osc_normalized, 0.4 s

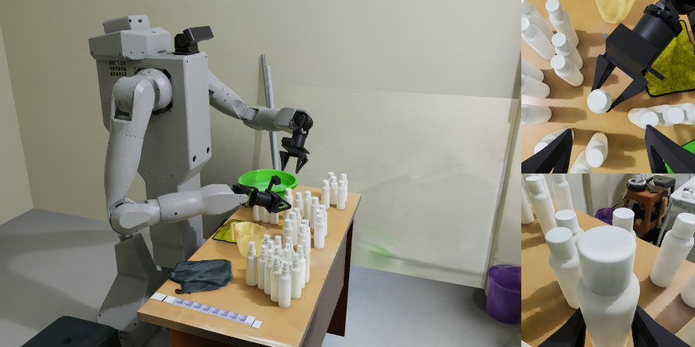R 468 88 111, 70 62 -36, 66 -75 -2, 35. L 466 131 249, -9 -56 -82, -99 16 -1, 58. Camera 973 -1588 884, -33 88 -34, 94 35 0

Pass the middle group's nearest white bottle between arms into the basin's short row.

[-0.105, -0.047, 0.003, -0.012, -0.004, 0.331, 0.50, 0.007, -0.083, -0.115, -0.001, 0.003, -0.002, -0.32]
